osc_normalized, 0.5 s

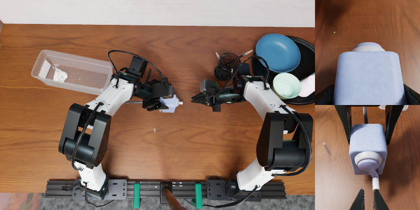R 324 -104 122, 3 88 -48, 100 -5 -2, 7. L 329 6 96, -5 -74 -67, -100 5 3, 57. Camera 32 43 895, 33 0 -94, 1 -100 1

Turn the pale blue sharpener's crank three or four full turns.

[0.000, 0.000, 0.000, 0.000, 0.000, 0.000, 0.85, -0.001, 0.000, 0.001, 0.000, 0.000, 0.000, 0.66]
